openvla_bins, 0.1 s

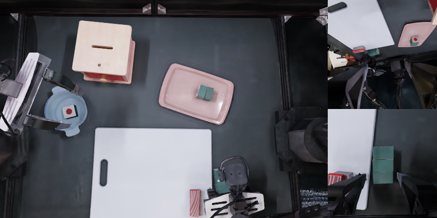R 176 241 685, -5 -6 100, 99 -11 5, 59. L -195 0 491, 55 28 79, 29 -95 14, 59. Camera 728, 4 -14 -99

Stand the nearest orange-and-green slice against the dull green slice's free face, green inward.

128 128 128 128 128 128 255 128 128 128 128 128 128 255
